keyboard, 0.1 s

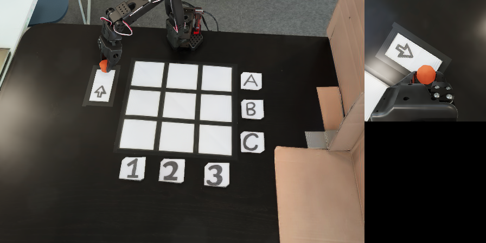R -207 742 617, -29 94 -17, -48 1 88, 29. Camera 787, 1 86 51, 100 -1 0

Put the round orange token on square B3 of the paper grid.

> x29
